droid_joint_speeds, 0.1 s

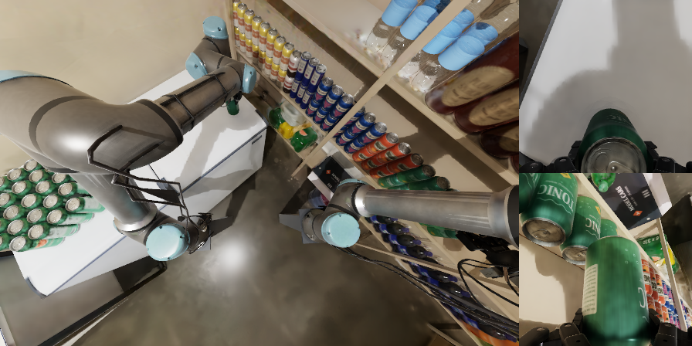R joints -37 -72 100 -72 -50 -147, -6 -808 175, 84 4 -54, -4 100 0, 63. L joints 62 -60 83 -113 -90 2, 654 98 118, 0 0 -100, 50 87 0, 63. Camera 80 -1 757, 26 -4 -97, -6 -100 2

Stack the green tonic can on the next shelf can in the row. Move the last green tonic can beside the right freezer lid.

[0.18, 0.12, -0.06, -0.19, 0.12, 0.18, 0.73, 0.00, 0.03, 0.04, -0.07, 0.00, 0.00, 0.74]
